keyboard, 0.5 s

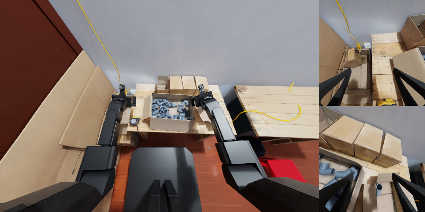R 278 525 378, 1 62 79, 94 -27 20, 91. L -226 516 360, -3 63 77, 99 10 -5, 99. Base. Camera 670, 0 87 50, 100 0 0

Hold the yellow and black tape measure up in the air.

R> a33 f3 s3 k7 q16 l10 x13 L> d7 f6 s50 k8 e2 x1
